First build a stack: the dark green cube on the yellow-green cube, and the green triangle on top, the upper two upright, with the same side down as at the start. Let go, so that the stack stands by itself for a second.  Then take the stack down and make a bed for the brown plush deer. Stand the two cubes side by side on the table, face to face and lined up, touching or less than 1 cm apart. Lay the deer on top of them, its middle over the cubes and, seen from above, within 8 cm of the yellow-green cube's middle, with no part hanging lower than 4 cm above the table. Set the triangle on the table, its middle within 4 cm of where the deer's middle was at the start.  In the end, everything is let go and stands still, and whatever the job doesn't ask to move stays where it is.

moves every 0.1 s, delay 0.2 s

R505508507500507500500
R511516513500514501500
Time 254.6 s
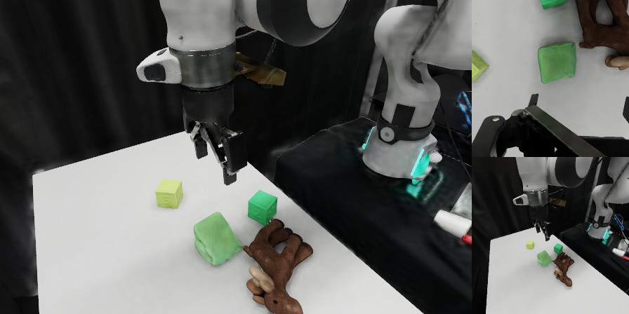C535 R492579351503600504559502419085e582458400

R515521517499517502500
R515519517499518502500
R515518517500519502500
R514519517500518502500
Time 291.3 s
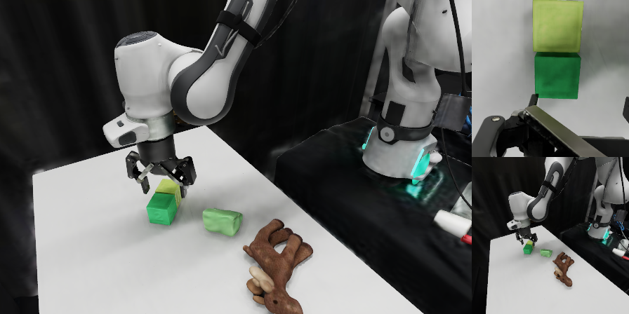C535 R460615375501600500599499483085e550477400

R529497483
R528498483
R529499483
R529499483500502501500
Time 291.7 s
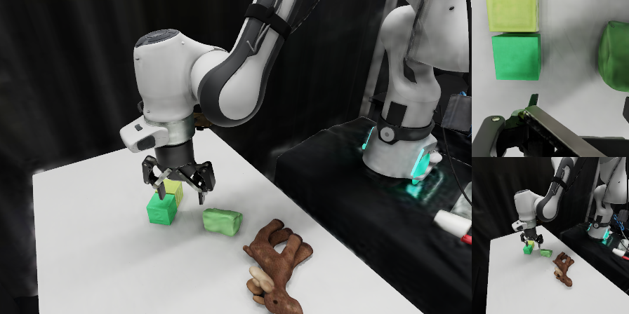C535 R472613368501600500598499482085e556473399

R528499483
R528498483
R528498483500501500500
R528498483
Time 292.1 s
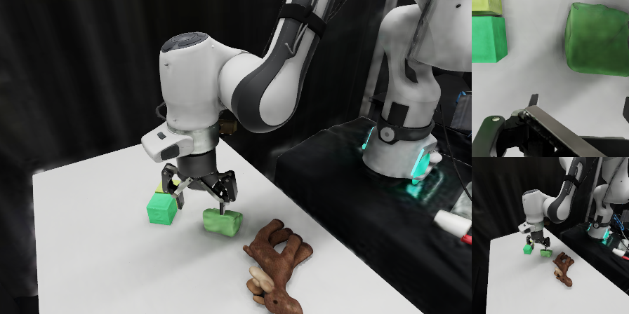C535 R483613360501600500598499480085e562469397

R528498483500502501500
R528498483
R529499483
R528499483500502500500
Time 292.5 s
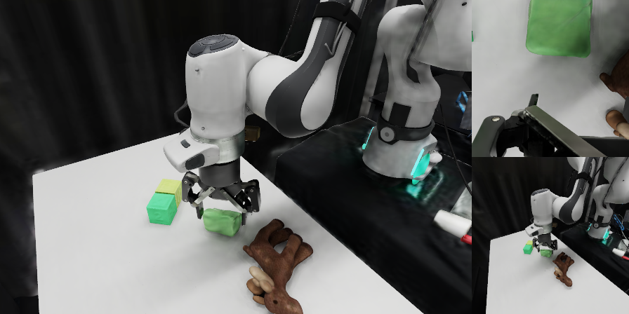C535 R496613351501600500598499479085e567466395

R527499484
R527498484
R517498490
R515500492
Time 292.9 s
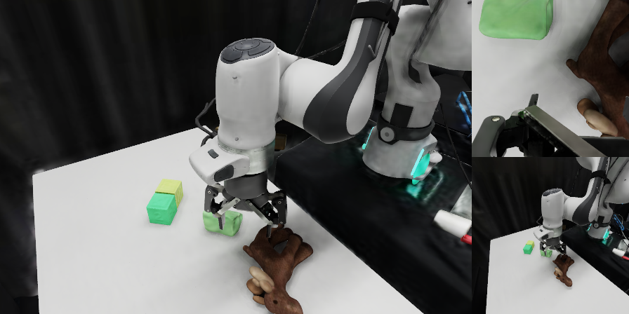C535 R508612344501600500597499477085e572464393

R514501492500501501500
R518501489
R511499493
R506500498
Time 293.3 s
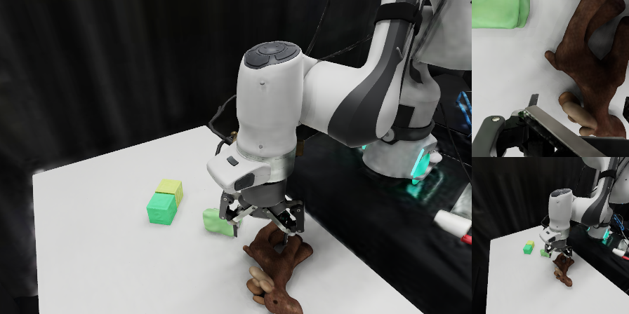C535 R513613340501600500597499477085e574463392

R507503498500501500500
R509504495
R507503495
R505503497
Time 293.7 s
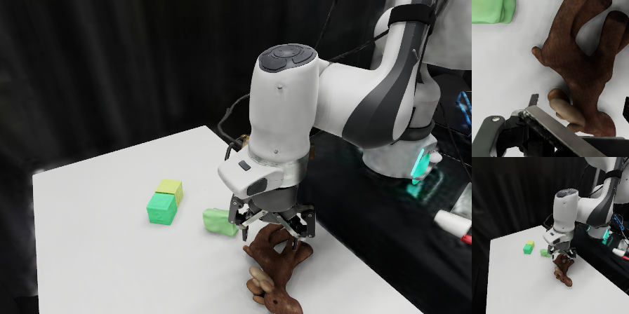C535 R517613338501600500597499476085e575463392

R506503497
R507503496
R505503497
R502502499
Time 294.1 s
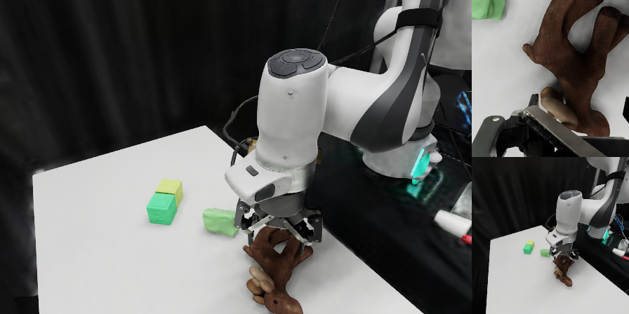C535 R519614337501600500597499476085e575463391

hold
hold
hold
hold
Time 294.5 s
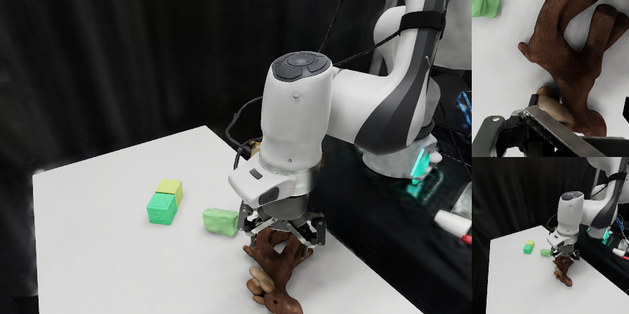C535 R520615336501600500597499476085e575464390

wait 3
R500511500500501500500
R500522500
R499519500
R498515499
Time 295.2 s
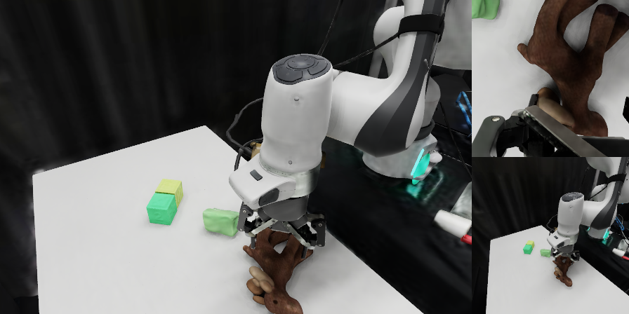C535 R520617336501600500597499475085e574464389

R499511500
R500516500
R499513499
R498508499
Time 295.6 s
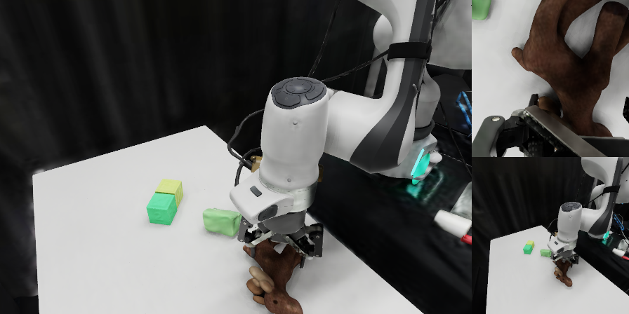C535 R520625337501600500597499475085e569468386

R500506499
R499508499
R499506499
R499505499500500500460
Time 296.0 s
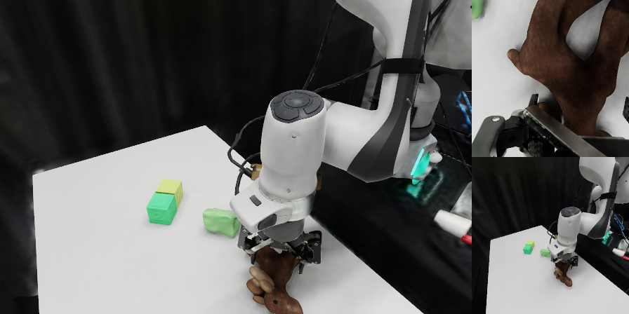C535 R520629336501600500597499475085e567470384

R500506500500500500460
R499508500500500500460
R499505500500500500460
R499501499500501500460
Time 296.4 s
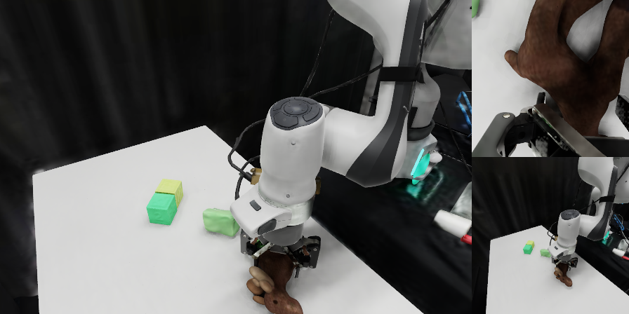C535 R520631337501600500597499475069e566472383

R500499500500501500460
R500499500500500500460
R500499500500500500460
R500499500500500500460
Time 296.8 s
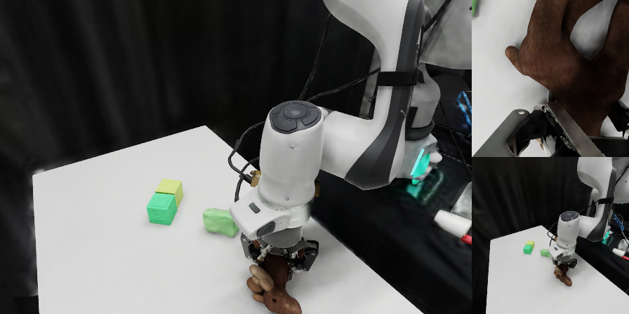C535 R520632336500600500597500475054e565472382

R499484500500499500490
R499469501
R496453504500497500490
R493451507500496499490
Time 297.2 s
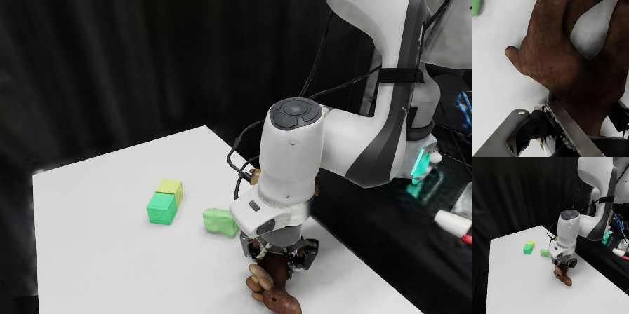C535 R519626336500600500597500475054e568469385

R485460512500497499490
R481468514500497499490
R476481516
R475488516500498499490
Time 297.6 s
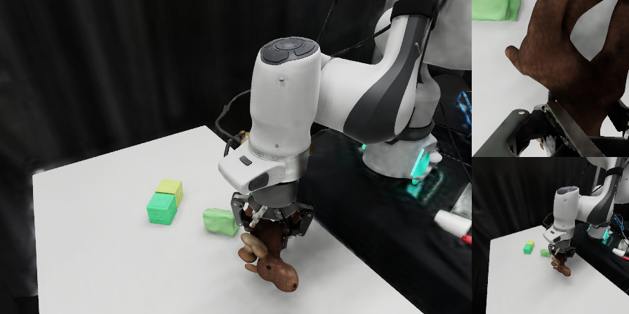C535 R514610340500600500598500480054e576462393

R473495517500497499490
R472499517500497499490
R472503517500497500490
R471504517
